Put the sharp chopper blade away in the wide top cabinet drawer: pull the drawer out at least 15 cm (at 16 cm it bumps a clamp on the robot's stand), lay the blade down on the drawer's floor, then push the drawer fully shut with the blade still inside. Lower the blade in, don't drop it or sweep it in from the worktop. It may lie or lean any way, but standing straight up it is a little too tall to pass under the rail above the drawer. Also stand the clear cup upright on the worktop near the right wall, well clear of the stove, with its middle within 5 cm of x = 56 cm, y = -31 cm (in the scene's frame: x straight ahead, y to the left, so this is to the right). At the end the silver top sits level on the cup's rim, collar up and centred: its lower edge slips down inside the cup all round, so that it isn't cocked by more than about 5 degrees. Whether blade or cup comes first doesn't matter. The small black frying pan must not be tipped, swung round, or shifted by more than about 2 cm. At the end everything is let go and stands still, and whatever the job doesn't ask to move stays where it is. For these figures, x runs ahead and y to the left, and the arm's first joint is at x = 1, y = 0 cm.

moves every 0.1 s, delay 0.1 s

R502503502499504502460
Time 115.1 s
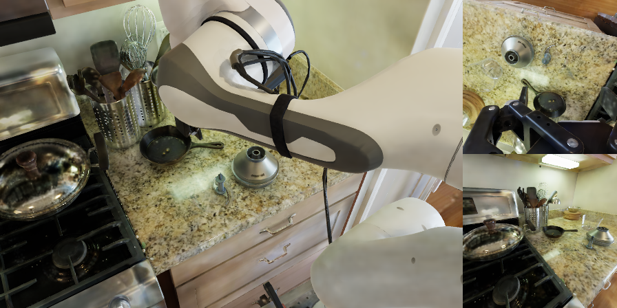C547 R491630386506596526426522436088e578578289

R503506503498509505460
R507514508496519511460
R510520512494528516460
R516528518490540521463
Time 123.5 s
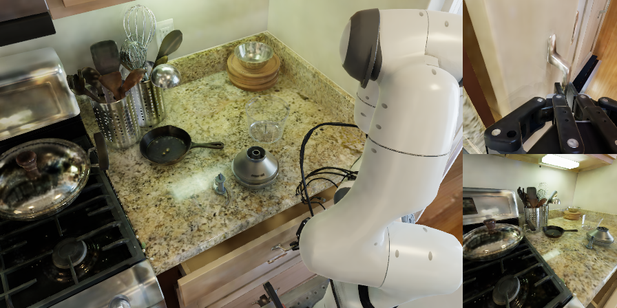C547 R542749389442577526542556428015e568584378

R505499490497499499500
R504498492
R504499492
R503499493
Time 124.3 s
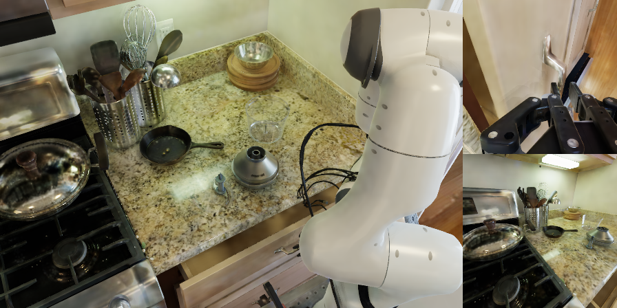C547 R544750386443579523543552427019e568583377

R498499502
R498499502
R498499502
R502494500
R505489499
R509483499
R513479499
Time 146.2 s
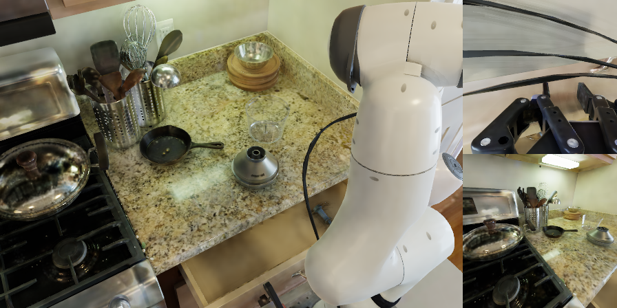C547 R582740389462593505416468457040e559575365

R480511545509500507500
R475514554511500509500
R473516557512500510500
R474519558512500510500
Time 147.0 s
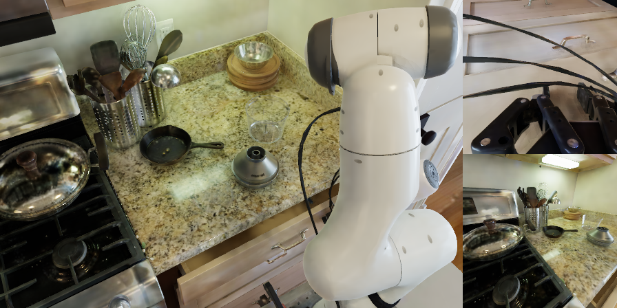C547 R569747412452585523419468451040e554585380

R487514533508499507500
R491510527507499506500
R492507523506499505500
R492504521506499505500
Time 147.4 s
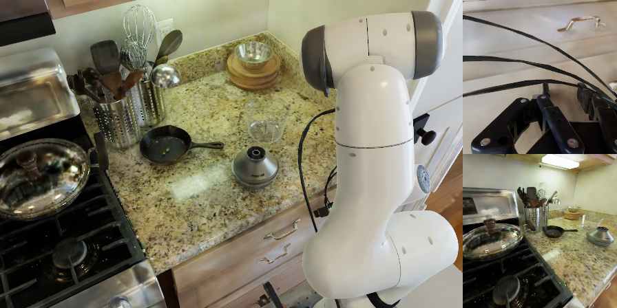C547 R565751419448581529421468448040e553590385

R492503521506500505500
R493502518505500505500
R495502515504500504500
R497502512503499503500
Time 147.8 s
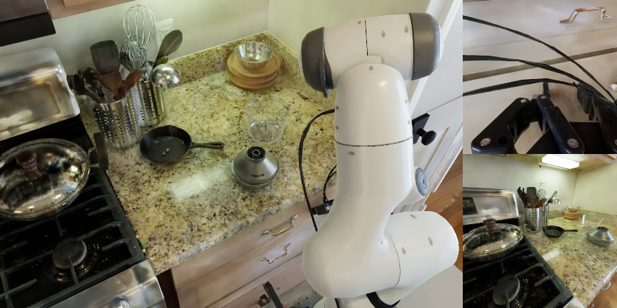C547 R563751422447578532422468447040e554591387

R498502510502499503500
R498502510502500503500
R498502509502500503500
R498502509
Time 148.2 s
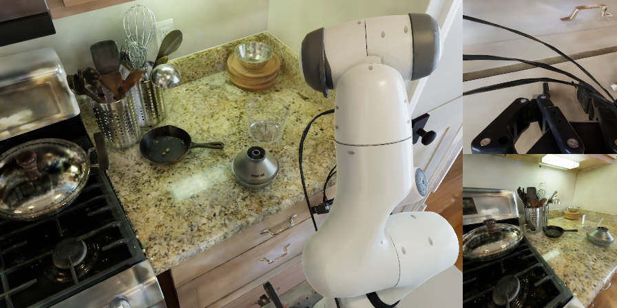C547 R563751423446577533422468446040e554592387

R499502507
R499501505
R498499504
R497498504
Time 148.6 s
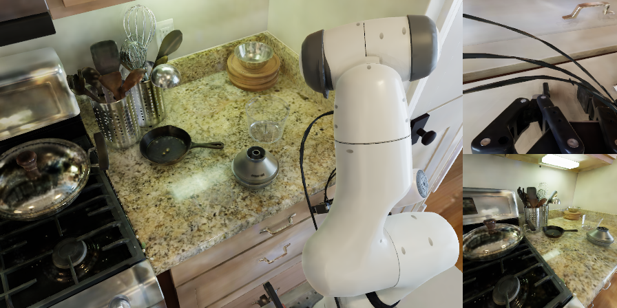C547 R563752424445576533422467446040e554593388

R497498504
R497497504
R497497504
R497497504
R497497504
R497497504
R497497504
R501493497498499499500
R506489490496499498500
R515479476492499495500
R525469462488500493500
R527450453484500490500
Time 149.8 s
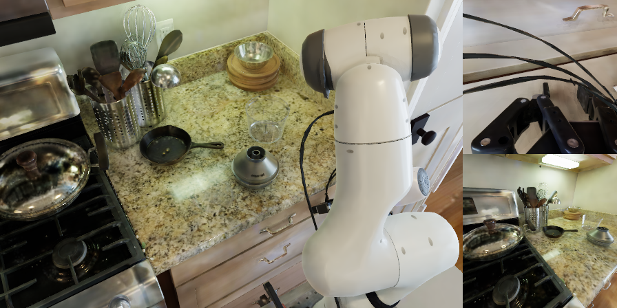C547 R566751423446578531423467446040e555592386

R523435449483500488500
R508417460485498488500
R493405471488497488500
R479400484492497489500e560448327
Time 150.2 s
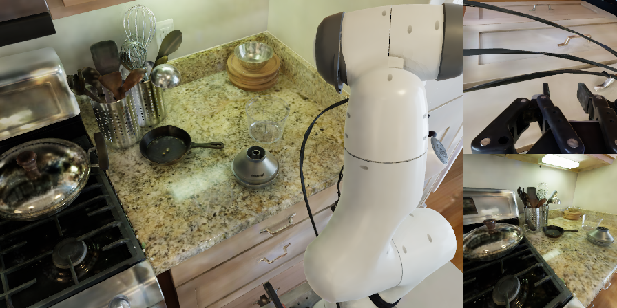C547 R576737414456589514420468448040e557579370

R472397491495497488500e554467328
R463398504498496486500e539483346
R459398516501496483500e522493367
R451406529505496481500e507499399
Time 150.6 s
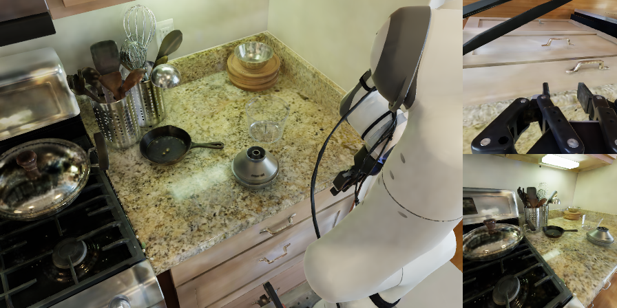C547 R570714415463593502421470446040e567568339

R444420535507496481500e496501433
R441442538508496483500
R444462540507496485500
R445477544505495486500
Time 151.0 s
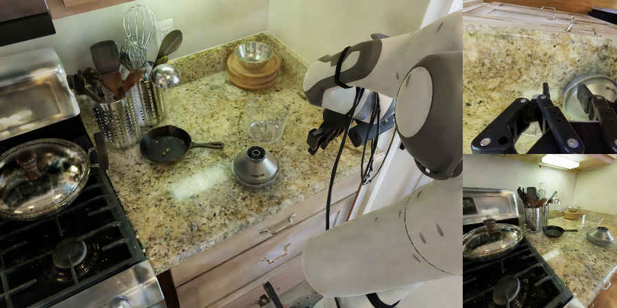C547 R552689429479597510421489439040e566567320

R444484550505494487500
R442493555505494488500
R440499559505493489500
R445506557504493492500
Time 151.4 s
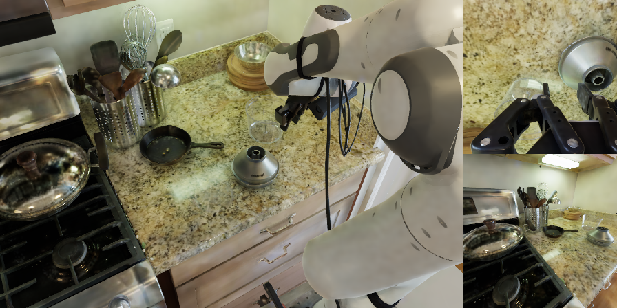C547 R536680441488598515425500434040e562566325

R450511553503493493500
R463513543502495495500
R473514534502496496500
R485511521502498497500
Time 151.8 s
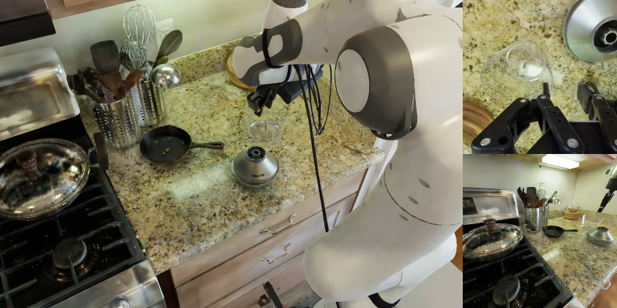C547 R518680457491598517431507428040e554567341

R494508511502500497500
R499506504502500497500
R500504501501500497500
R500504499501500497500
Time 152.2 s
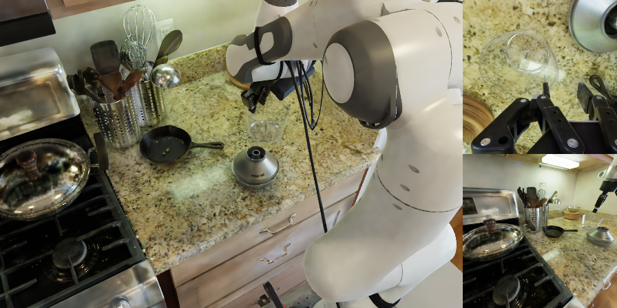C547 R516682461491598518432507427040e552569347

R501505498501501497500
R500505498
R501504498
R502503499
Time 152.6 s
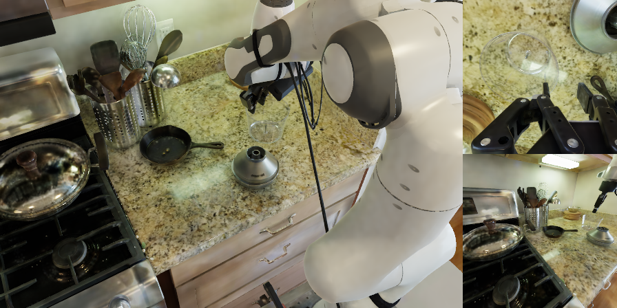C547 R515682461494598518432509427040e552569347

R503502499
R502501498
R501500498
R500500498
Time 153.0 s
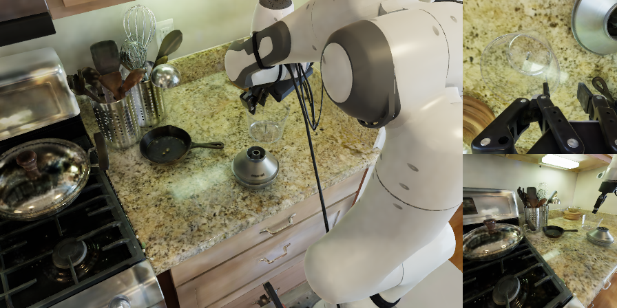C547 R516683462494598519432510428040e552569347

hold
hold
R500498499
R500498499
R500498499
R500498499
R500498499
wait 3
